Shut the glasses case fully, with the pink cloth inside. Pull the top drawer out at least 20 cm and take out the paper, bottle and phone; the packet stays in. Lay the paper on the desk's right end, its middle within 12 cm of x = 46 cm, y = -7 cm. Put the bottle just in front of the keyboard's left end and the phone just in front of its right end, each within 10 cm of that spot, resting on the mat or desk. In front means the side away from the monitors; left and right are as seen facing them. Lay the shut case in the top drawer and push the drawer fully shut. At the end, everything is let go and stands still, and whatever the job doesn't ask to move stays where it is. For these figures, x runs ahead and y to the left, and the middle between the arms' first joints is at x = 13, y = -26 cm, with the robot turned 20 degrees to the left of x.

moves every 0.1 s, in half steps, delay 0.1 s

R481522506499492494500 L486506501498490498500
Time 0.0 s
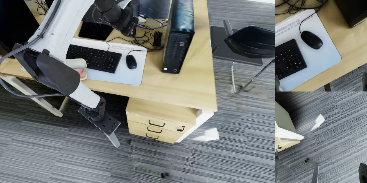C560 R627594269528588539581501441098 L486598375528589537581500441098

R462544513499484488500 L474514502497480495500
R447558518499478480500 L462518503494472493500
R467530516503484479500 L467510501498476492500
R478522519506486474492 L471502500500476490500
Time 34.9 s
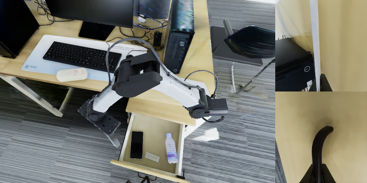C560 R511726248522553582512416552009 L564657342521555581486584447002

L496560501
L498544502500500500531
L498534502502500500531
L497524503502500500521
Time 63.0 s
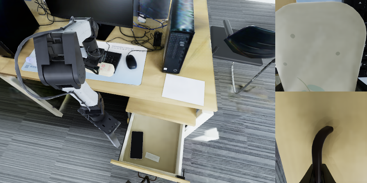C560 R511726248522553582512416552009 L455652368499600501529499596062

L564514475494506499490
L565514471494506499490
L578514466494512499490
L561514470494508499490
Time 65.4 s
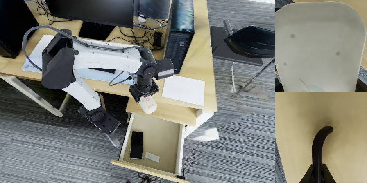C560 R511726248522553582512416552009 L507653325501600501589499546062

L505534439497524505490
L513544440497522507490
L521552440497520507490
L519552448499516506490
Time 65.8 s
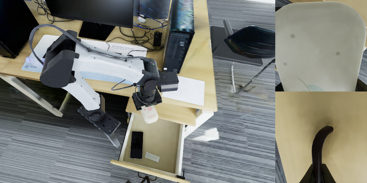C560 R511726248522553582512416552009 L510657316500600501595499531062

L530556450499512504490
L537560457498508502490
L540564460498504502490
L550566460
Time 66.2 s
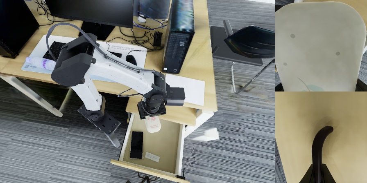C560 R511726248522553582512416552009 L514665308497600501598503522062

L561562461499500496490
L570566464
L553552473
L551554474
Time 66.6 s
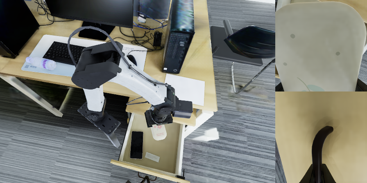C560 R511726248522553582512416552009 L523674303498600501598502519062

L553556473
L560568468
L546560475
L540566477
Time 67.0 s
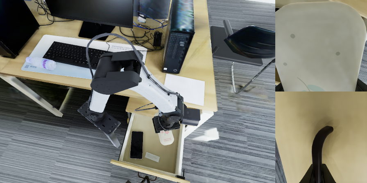C560 R511726248522553582512416552009 L531680299499600501598501520062

L538570479
L542582476
L532594478
L519598485
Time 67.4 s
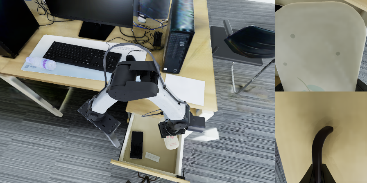C560 R511726248522553582512416552009 L539691295499600501598500520062

L512592489
L505594493
L503598495
L499594496
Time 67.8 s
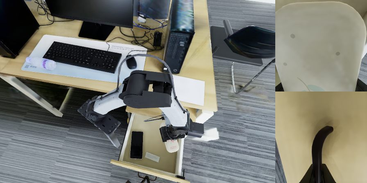C560 R511726248522553582512416552009 L541704294499600501598501520062

L495598497
L495600497
L497594497
L493598497
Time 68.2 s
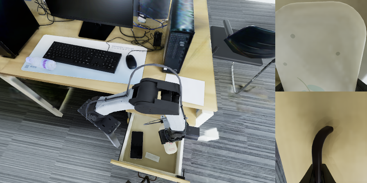C560 R511726248522553582512416552009 L541717294499600501598501520062

L491602498
L489598498
L484588504
L479574509
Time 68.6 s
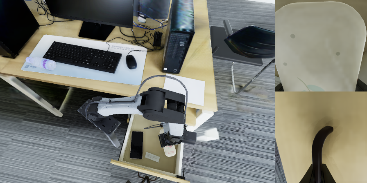C560 R511726248522553582512416552009 L542728293500600501598500519062

L483554508
L487546507
L481536508
L477532509499496506490
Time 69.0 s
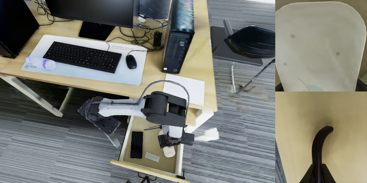C560 R511726248522553582512416552009 L543734292502600501598498519062

L474528510500498508514
L472526511500498508514
L469526509500496508511
L463528510500496510500
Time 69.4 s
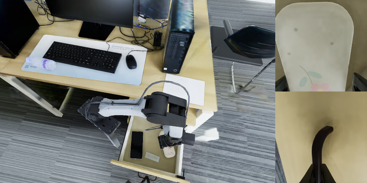C560 R511726248522553582512416552009 L544735292502600501598498520075

L465526510500498510500
L471518507500498508500
L480468502
L485422499
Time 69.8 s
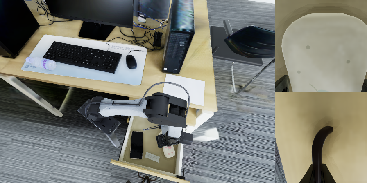C560 R511726248522553582512416552009 L541738294499600501598500521075

L467404499500506508493
L466396495502510508493
L450426495503516512486
L424456501506520517486
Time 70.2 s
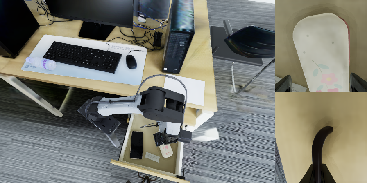C560 R511726248522553582512416552009 L534726294494600501598505519064

L420476502506522519486
L418480498506524519486
L427478496506526515486
L438476496505526511486
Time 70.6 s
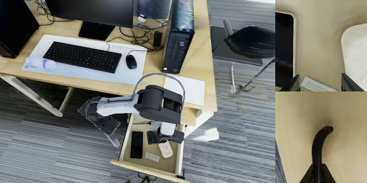C560 R511726248522553582512416552009 L517726295481598504598518510042

L436476498505526511486
L436478500505526511486
L443480501505524511486
L467482499503518505490
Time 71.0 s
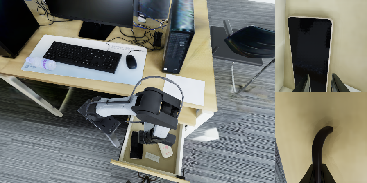C560 R511726248522553582512416552009 L503725296472596508596528500021

L479482497502516502487
L481484498502514502489
L479484499502514502492
L487484497502514502495
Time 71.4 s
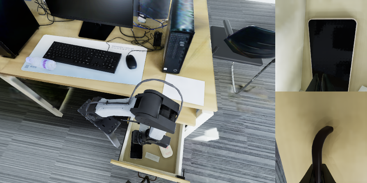C560 R511726248522553582512416552009 L496724296468594511594533495003

L493486495502512500500
L497486497502512498500
L493486497502510500500
L495488497502510500500
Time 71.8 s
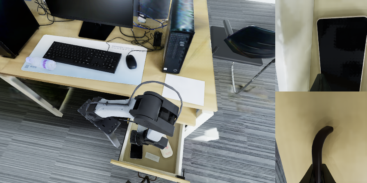C560 R511726248522553582512416552009 L493724296466593512593535492000

L495488497502510500500
L497488497502508500500
L502488498502508498500
L508488498502506498500
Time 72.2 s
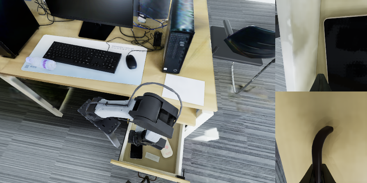C560 R511726248522553582512416552009 L491724296465593513593536490000

L510490498501506496500
L510490498501506496500
L510488498501504496500
L510490498
L510492498
L504496501
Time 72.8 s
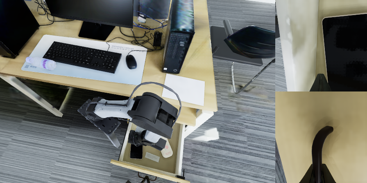C560 R511726248522553582512415552009 L492723296467593514593534488000

L498498502
hold
hold
hold
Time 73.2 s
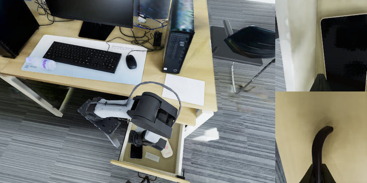C560 R511726248522553582512415552009 L492723296467593514593535488000

hold
L479514499491498504500
L460530497482494504500
L462552494482494502500
L464572496486494503500
L482576494490496500500
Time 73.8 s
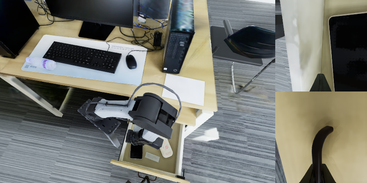C560 R511726248521553582512415552009 L486727297464593511592537487000

L498570490489496496500
L508558488490496494500
L504548489491496496500
L496538493493496497500
